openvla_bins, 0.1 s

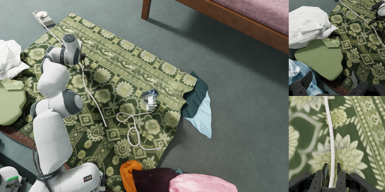R -537 -277 1173, -26 19 95, 79 -52 32, 27. L -822 14 596, -11 -13 98, 99 1 11, 89. Camera 1050, 12 -38 -92

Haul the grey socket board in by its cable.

128 129 129 128 128 128 76 128 128 128 128 128 128 255
